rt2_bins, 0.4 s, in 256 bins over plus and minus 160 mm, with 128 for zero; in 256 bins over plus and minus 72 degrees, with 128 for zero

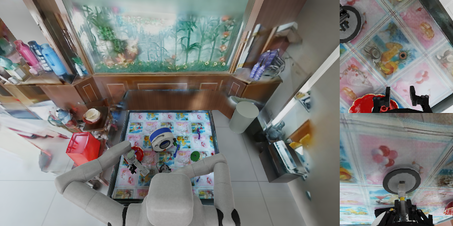R 339 51 63, 50 9 -86, -16 99 1, 14. L 318 248 119, -8 -11 -99, -79 61 0, 37. Camera -72 14 1237, 64 0 -77, 2 -100 1

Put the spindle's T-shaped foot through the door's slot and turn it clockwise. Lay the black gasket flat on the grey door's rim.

0 127 128 128 128 128 128 145 128 128 128 128 128 128 116
